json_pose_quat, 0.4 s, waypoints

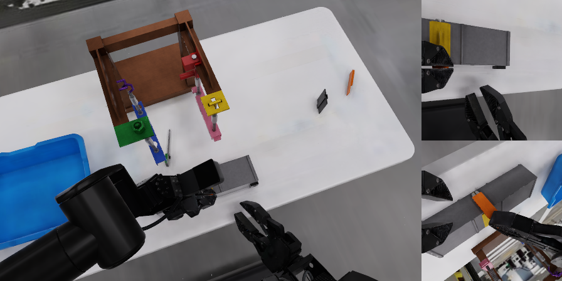R 293 -92 51, 88 31 -36, 48 -53 70, 32. L 349 -21 91, -1 -51 -86, -100 0 1, 1. Camera 227 17 817, 33 -11 -94, -32 -95 0
{"right": {"position": [0.293, -0.092, 0.051], "rotation": [0.141, 0.683, 0.462, 0.549], "gripper": 0.032}, "left": {"position": [0.349, -0.021, 0.091], "rotation": [0.189, 0.685, -0.680, 0.183], "gripper": 0.001}}

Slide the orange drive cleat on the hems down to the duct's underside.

{"right": {"rotation": [0.141, 0.682, 0.462, 0.549], "gripper": 0.031}, "left": {"position": [0.347, -0.021, 0.078], "rotation": [0.188, 0.684, -0.680, 0.183], "gripper": 0.000}}
